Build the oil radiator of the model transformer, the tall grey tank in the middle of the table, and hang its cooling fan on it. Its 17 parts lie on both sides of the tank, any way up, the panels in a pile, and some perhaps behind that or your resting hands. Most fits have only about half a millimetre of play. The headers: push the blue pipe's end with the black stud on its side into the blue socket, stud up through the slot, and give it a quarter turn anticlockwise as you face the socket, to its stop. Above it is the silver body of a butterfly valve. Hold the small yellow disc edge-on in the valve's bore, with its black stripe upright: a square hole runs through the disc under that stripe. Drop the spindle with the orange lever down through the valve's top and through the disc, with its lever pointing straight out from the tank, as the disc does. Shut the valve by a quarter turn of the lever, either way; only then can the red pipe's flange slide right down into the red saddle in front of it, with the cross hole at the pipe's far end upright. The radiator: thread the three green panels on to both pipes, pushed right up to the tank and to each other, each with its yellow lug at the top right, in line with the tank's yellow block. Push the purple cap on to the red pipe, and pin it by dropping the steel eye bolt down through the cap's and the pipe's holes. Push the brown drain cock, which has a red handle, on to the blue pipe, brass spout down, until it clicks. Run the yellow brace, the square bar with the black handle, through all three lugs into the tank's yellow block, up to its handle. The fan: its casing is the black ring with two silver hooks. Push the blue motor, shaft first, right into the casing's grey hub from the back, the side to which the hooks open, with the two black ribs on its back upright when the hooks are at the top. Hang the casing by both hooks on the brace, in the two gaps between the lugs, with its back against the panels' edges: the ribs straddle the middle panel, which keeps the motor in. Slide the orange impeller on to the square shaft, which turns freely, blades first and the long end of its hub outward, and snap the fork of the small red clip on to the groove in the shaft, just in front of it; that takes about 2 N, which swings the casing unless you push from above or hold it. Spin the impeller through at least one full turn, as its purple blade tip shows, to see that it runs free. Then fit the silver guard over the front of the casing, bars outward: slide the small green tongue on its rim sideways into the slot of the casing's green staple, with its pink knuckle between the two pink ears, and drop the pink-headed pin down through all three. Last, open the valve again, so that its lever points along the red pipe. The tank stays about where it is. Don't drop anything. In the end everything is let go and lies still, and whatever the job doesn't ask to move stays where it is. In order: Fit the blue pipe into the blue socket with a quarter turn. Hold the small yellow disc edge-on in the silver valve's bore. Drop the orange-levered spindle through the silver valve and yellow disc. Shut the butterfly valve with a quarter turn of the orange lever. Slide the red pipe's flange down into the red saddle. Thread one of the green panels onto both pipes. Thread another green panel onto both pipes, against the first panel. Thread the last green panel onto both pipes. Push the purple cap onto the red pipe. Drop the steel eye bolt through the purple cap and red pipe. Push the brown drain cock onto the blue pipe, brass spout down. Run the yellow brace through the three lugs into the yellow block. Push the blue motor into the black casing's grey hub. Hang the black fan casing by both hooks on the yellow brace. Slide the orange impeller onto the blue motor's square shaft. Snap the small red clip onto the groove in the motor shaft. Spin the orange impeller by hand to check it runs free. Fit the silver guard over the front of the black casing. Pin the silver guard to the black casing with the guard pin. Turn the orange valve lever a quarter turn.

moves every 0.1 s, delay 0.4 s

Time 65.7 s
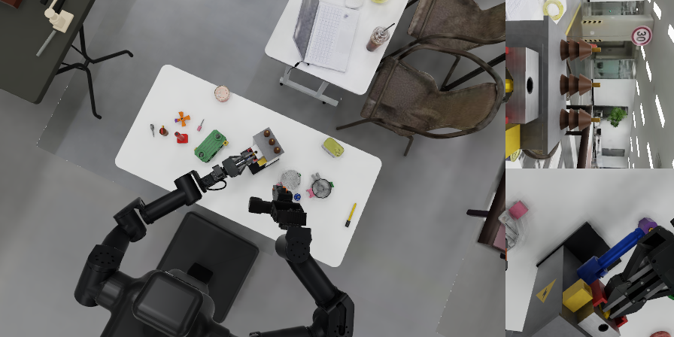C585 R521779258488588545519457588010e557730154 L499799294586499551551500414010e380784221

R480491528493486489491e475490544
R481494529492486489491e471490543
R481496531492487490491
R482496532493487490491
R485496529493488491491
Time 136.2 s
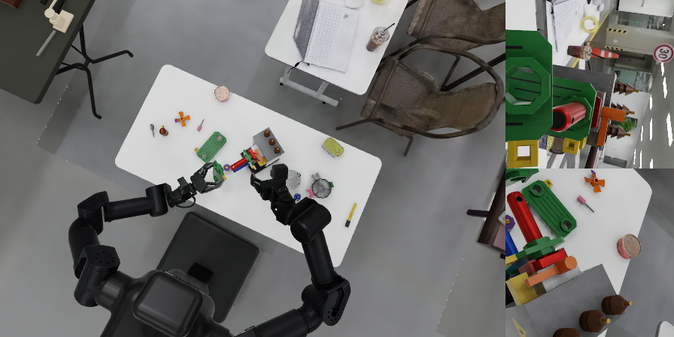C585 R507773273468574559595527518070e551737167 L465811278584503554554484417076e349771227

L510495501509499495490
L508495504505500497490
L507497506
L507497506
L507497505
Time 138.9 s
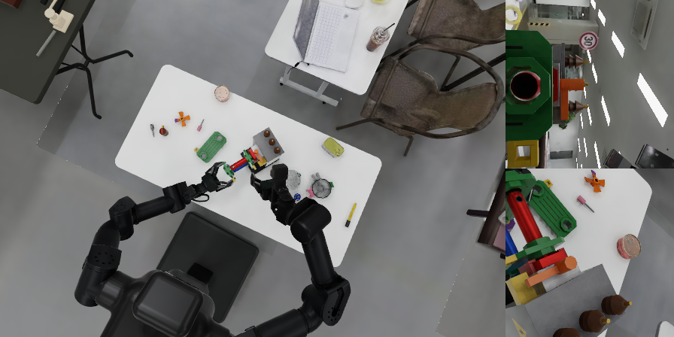C585 R507773273468574559595527518070e551737167 L476806279582474551553501415076e371782223

L505500503
L505500503
L506500504
L506500504
L506500503
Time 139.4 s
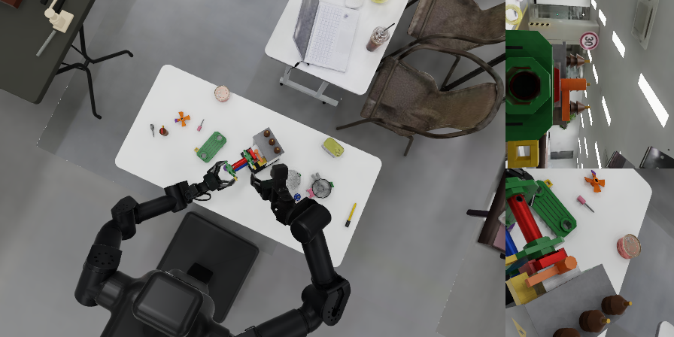C585 R507773273468574559595527518070e551737167 L478806281582474551553501415076e374782223

L506500503
L506500504
L506500504
L506500504
L506500503
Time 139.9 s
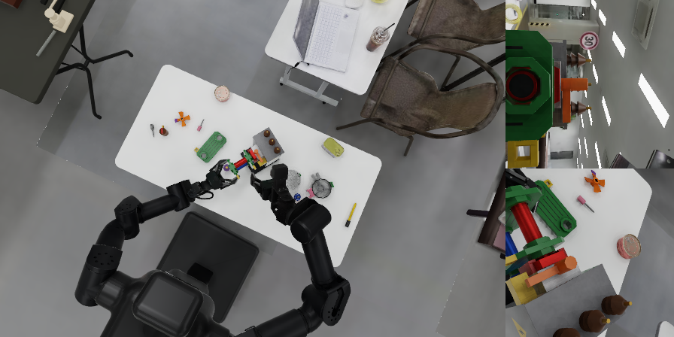C585 R507773273468574559595527518070e551737167 L481806282582474551553501415076e377782224

L505500503
L505500503
L506500503
L506500503
L506500503
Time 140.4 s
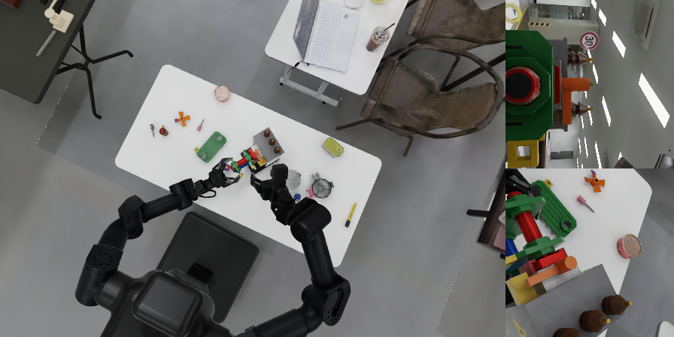C585 R507773273468574559595527518070e551737167 L484806284582474551553501415076e381782224

L506501504
L506501503
L506501503
L506501503
L506500503
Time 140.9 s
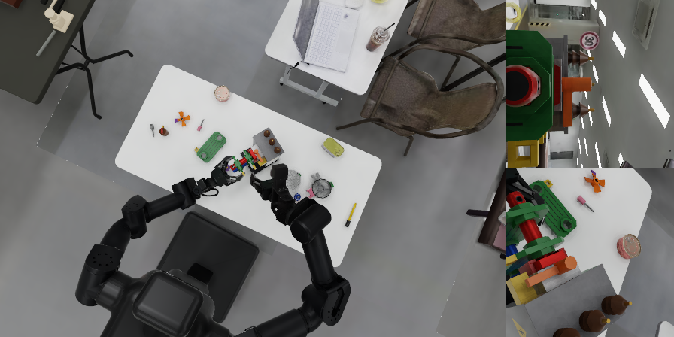C585 R507773273468574559595527518070e551737167 L486806286582474551553501415076e384782224

L506500503
L506501503
L506501503
L505501502
L504500502
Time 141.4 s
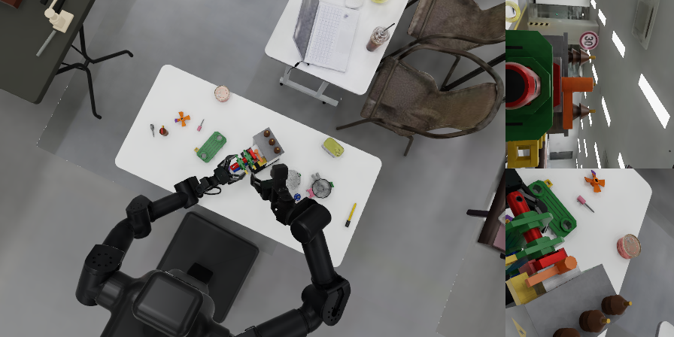C585 R507773273468574559595527518070e551737167 L489806287582474551553501415076e388782225

L504500502
L505500502
L504500502
hold
L500500500
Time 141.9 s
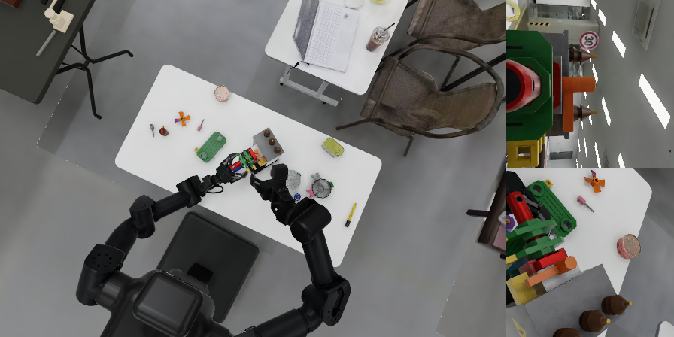C585 R507773273468574559595527518070e551737167 L491806289582474551553501415076e392782225

hold
hold
hold
hold
L500500500500500500526
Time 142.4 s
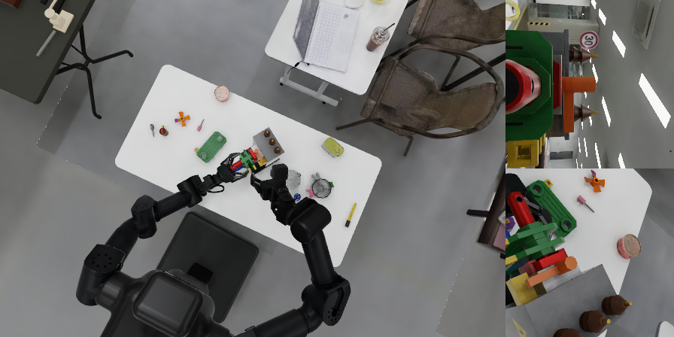C585 R507773273468574559595527518070e551737167 L492806289582474551553501415076e393781225

L500500500500500500526
L500501500500500500520
L500501500500500500505
hold
hold
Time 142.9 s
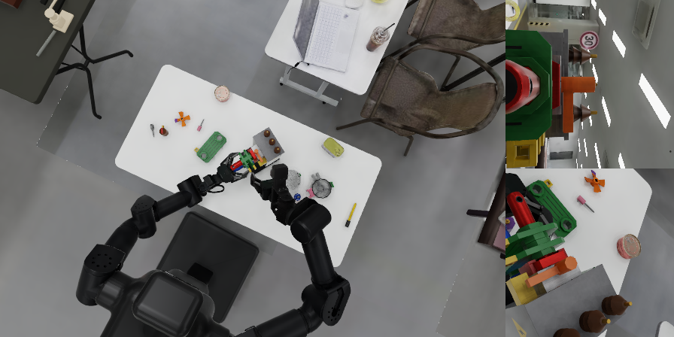C585 R507773273468574559595527518070e551737167 L492806289582474551553501415088e393781225

hold
R494501495500497503500 L493502496
R488501491500495506500 L486504491
R483508485500492509500 L477510487503502503500
R479513482500490512500 L474512484505503505500
R480522482500491512500 L478511491508504508500
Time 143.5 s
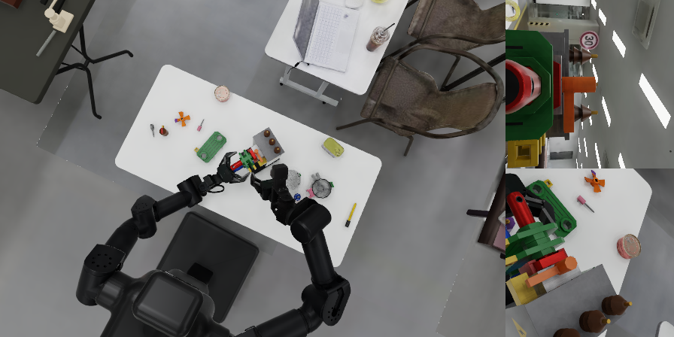C585 R506773272466574558594528519070e551738166 L492806289582473551553501415102e392781225

R481526483500492511500 L486508495511506510500
R486522486499495507500 L492504501508505508500
R489522489499496506500 L492503502509505508500
R488522490500495507500 L491505498512507510500
R491522491499496505500 L487506501514507512500
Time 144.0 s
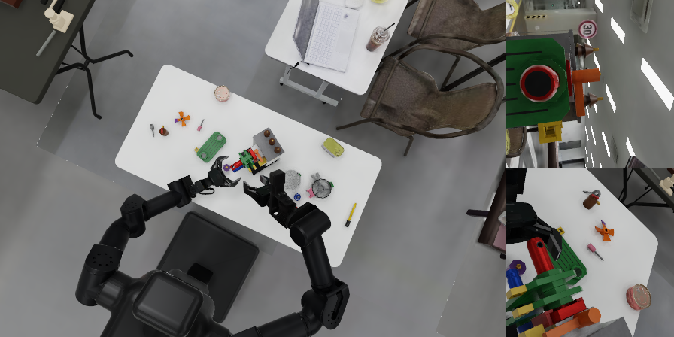C585 R496778265445565552583544533070e552742161 L483810284586476544548513413102e382781226

R494516494499498503500 L486507503514507512500
R497507497 L488505503514507512500
R499504498 L489506502514507512500
L488505503514507512500
L488505503514507512500
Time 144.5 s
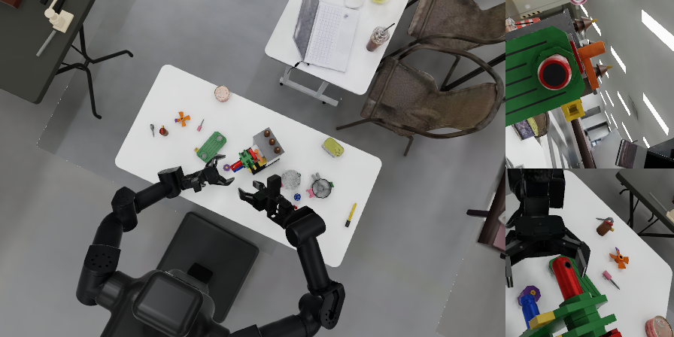C585 R490788261434558547575553540070e550747158 L478812284594484529533538414102e375777232

L488504503514507512500
L489505503514507512500
L489505503514507511500
L490504504513507511500
L490505505513507512500
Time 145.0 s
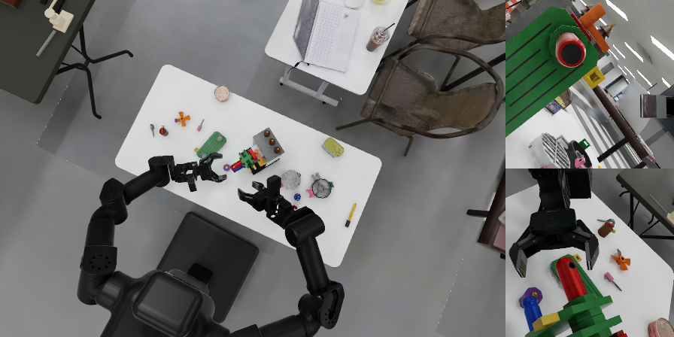C585 R490789260433558547575553540070e550748157 L472816284599500514511564424102e368770239

L490504505514507512500
L489504505514507512500
L490504505514507511500
L490504505514507511500
L490505505514507512500
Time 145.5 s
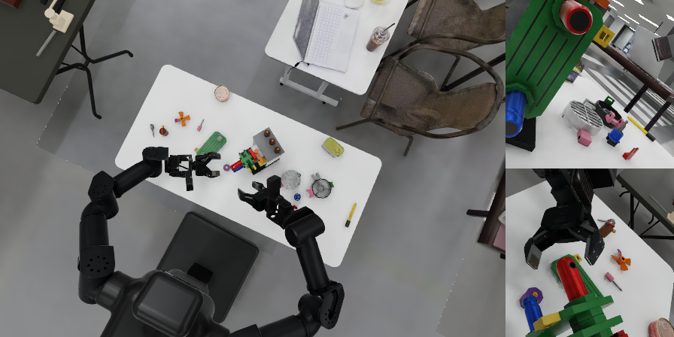C585 R490789260433558547575553540070e550748157 L467819285598519503486580442102e363763244

L490504506514507512500
L491504506513508511500
L491504506513508511500
L491504506514507511500
L491504506514507511500
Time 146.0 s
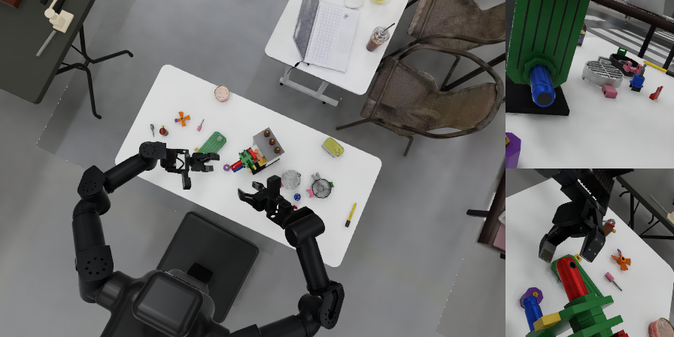C585 R490789260433558547575553540070e550748157 L462822287592540498462586467102e358756248

L491505506514507512500
L492504507514507512500
L492503507513507511500
L492504508513507511500
L492505508514507511500
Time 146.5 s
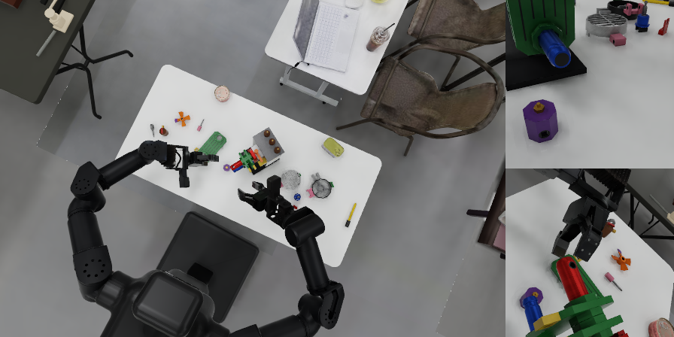C585 R490789260433558547575553540070e550748157 L458825290582557498443582492102e356751250

L493504508514508511500
L492504508513508511500e502490506
L493504508513507511500
L493504509514507512500
L493504509514508512500
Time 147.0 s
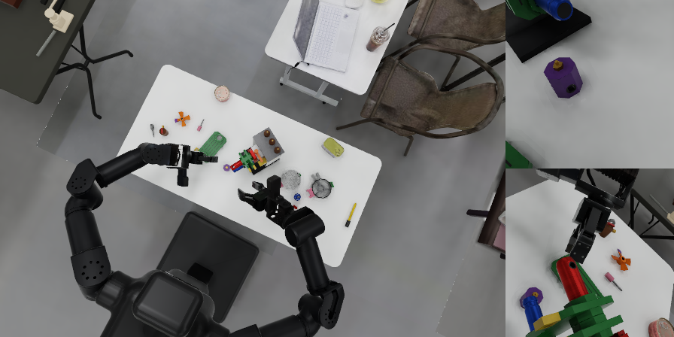C585 R490789260433558547575553540070e550748157 L454828293568573505428566520102e356747252

L495504509514508511500
L496505508513508511500
L496505507512507510500
L498502503507504506500
L498502502506504505500
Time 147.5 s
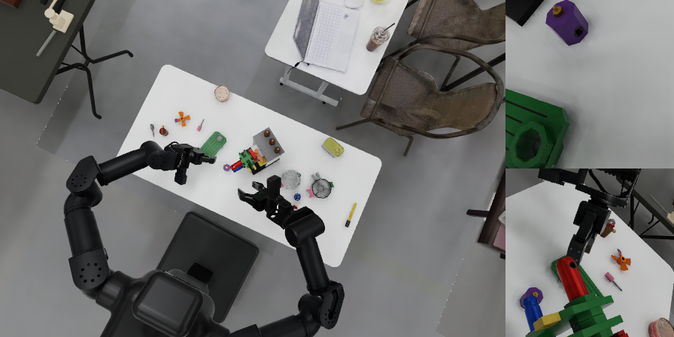C585 R490789260433558547575553540070e550748157 L448831299550584518420538546102e357744254

L497503505508505507500
L497504504508505507500
L499503502505503505500
L498503502505503505500
L497503504507504506500
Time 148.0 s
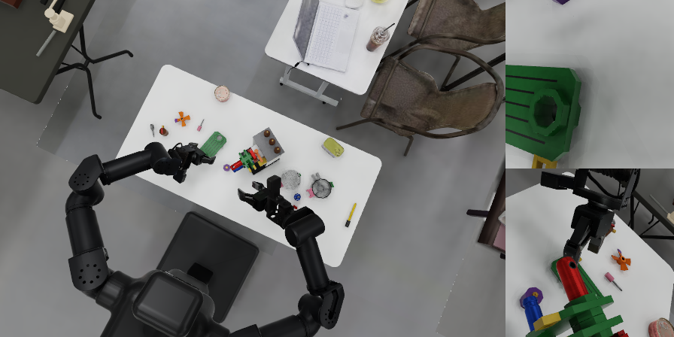C585 R490789260433558547575553540070e550748157 L446833303540587529421517558102e360743256

L498502502505503504500
hold
hold
hold
hold
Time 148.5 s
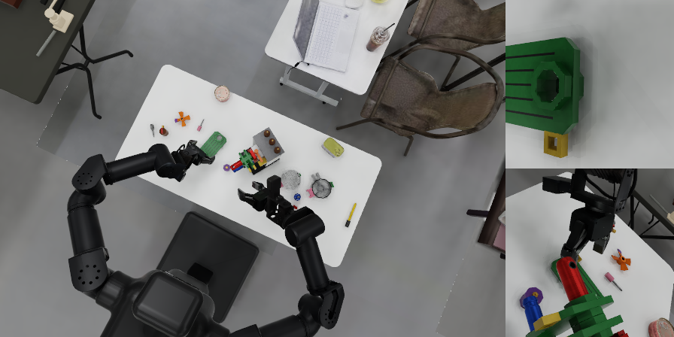C585 R490789260433558547575553540070e550748157 L445834305533587537423502564102e362743256

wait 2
L502505501
L504510504
L505515506
L505518506
L505518506
L504516505
L502511503
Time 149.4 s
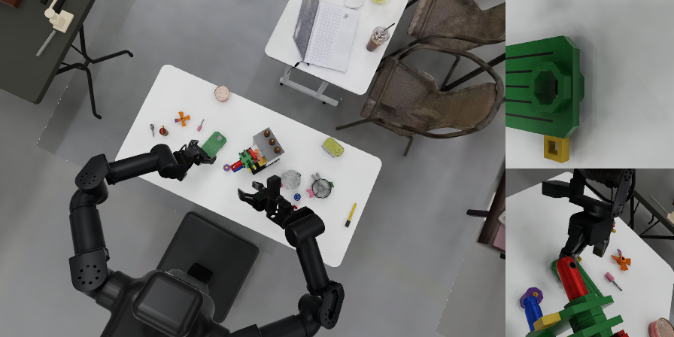C585 R490789260433558547575553540070e550748157 L446836306533587538424501565102e364744257

L501509502
L501508503
L501508503
L501508502
L501508502
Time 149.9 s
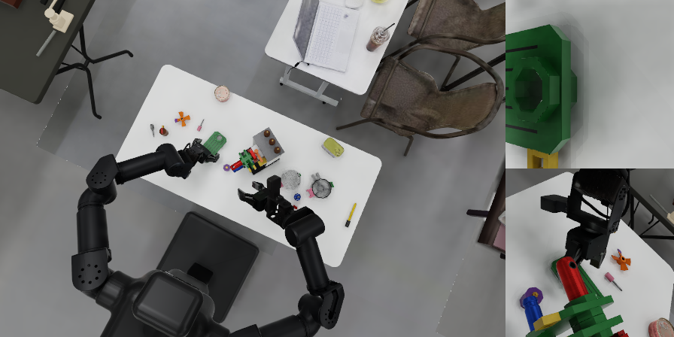C585 R490789260433558547575553540070e550748157 L449843309533587538424501565102e370747257

L501508502
L501507502
L500504501499500500464
L499502500499500500463
L498501500500500501472
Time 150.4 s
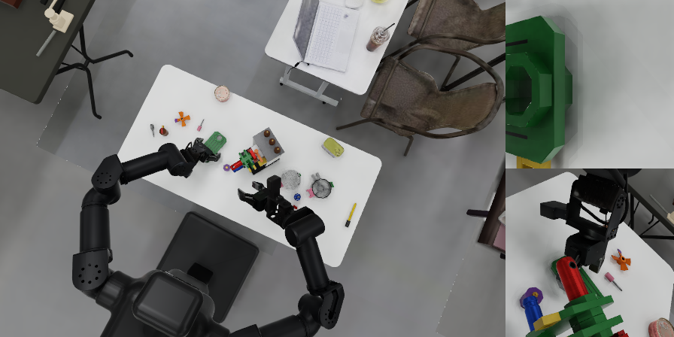C585 R490789260433558547575553540070e550748157 L450846310533587538424501565102e373749257

L499501500500500500490
L499501500500500500490
L499501500500500500490
hold
hold
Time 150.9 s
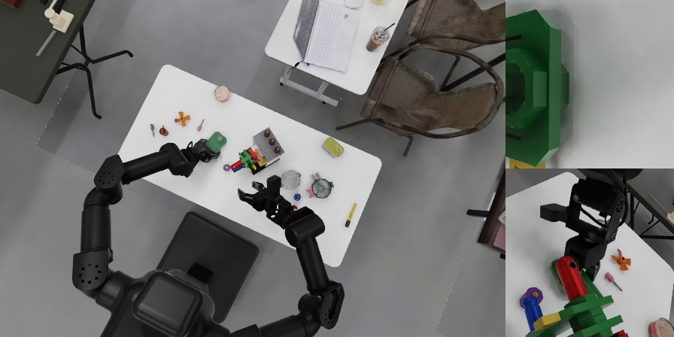C585 R490789260433558547575553540070e550748157 L450847311533587537424501565076e374749256

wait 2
L499492500
L499483500
L502474498496496497490
L506468496494491493490
L506475494492488492490
L506485492491487491490
L505491490490487491490
L504492489490487491490
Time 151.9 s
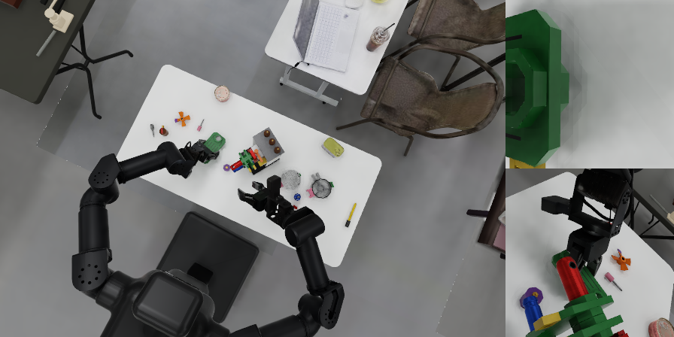C585 R490789260433558547575553540070e550748157 L449843309532588535423503563076e371747257

L504491490490487490490
L504491490490487490490
L503491490490486491490
L504491489490486491490
L504491489490487491490
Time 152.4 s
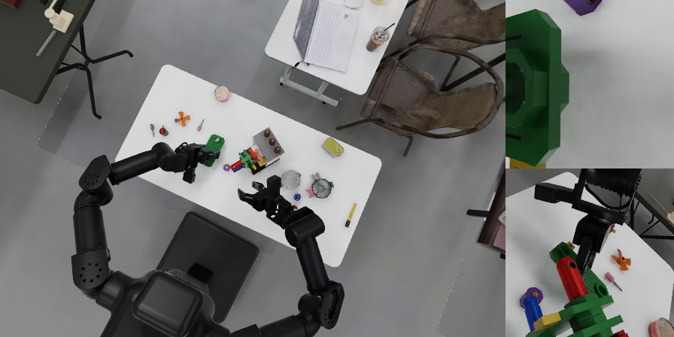C585 R490789260433558547575553540070e550748157 L452835304539588528412527539076e365747255

L504491489490487491490
L504491489490487491490
L504491488490487491490
L504491488490487491490
L504491488490487491490
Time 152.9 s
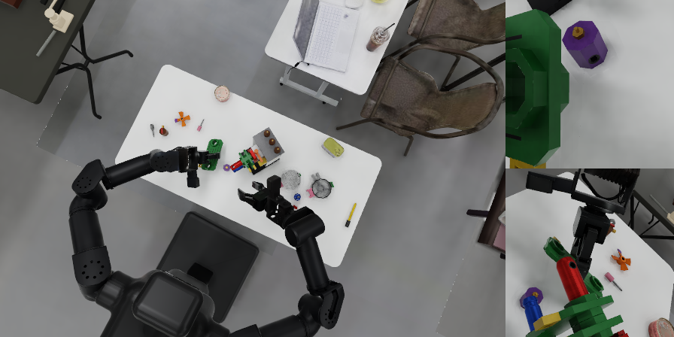C585 R490789260433558547575553540070e550748157 L453831298547585522412546509076e358750252

L504491489490487491490
L504490489490487491490
L504490489490487491490
L505491488490487490490
L505491489490487490490
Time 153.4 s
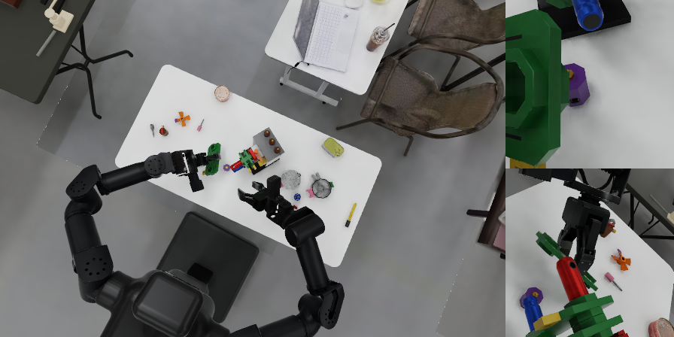C585 R490789260433558547575553540070e550748157 L455828293555581519422558478076e352752247

L504491489490487491490
L504491489490487491490
L505491489490487491490
L505491489490487491490
L505490489490488491490
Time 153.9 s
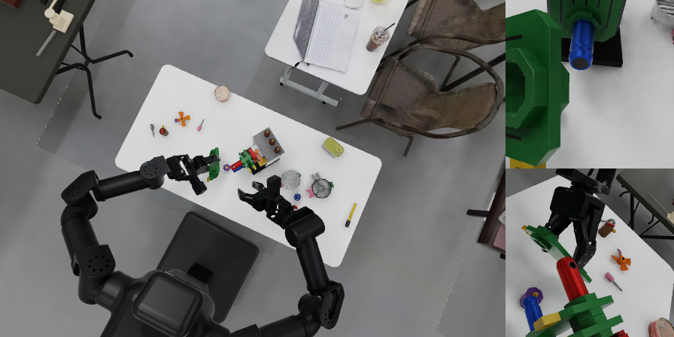C585 R490789260433558547575553540070e550748157 L457824287563575519441562449076e347754243

L505491490490488491490
L505491491490487491490
L506492491490487490490
L508491490490487490490
L507493492490487491490e499506493
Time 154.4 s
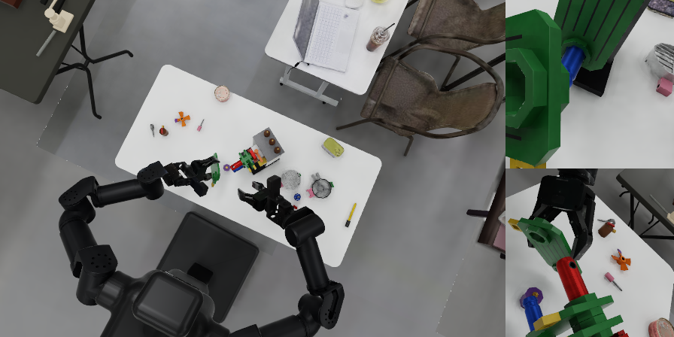C585 R490789260433558547575553540070e550748157 L458821282569569522466558426076e344757239

L508492492490487490490e500507493
L508493494490487491490
L509494494490487491490
L509494496490487490490
L509494496490487490490
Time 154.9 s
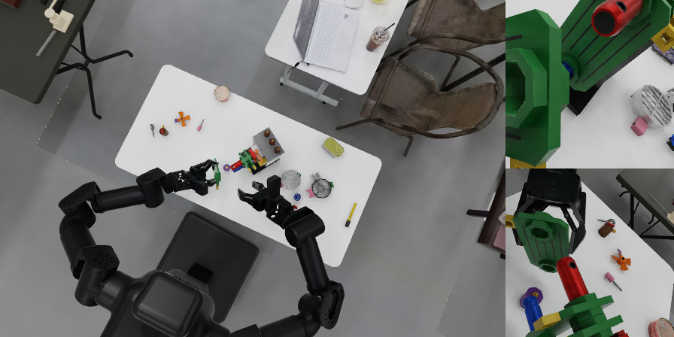C585 R490789260433558547575553540070e550748157 L460818278574562527495546411076e343761234

L509495497490487490490
L510495497490487490490
L509496498490486491490
L509497498490486491490
L511496499490488490490
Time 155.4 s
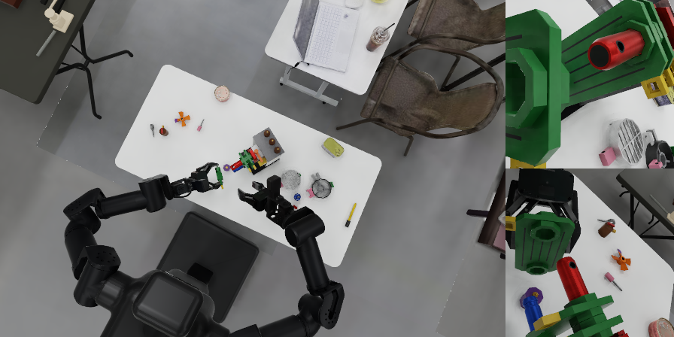C585 R490789260433558547575553540070e550748157 L464817276575556535523527407076e344767228

L511496501492490491490
L508496504495492494490
L508497504497496497490
L507497505
L507495507
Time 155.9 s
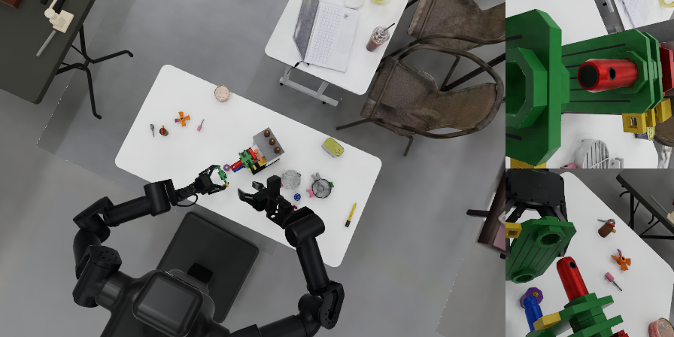C585 R490789260433558547575553540070e550748157 L468816275574551543547505412076e349775220

L508495506
L508496505
L505496503
L503496502
L502497501
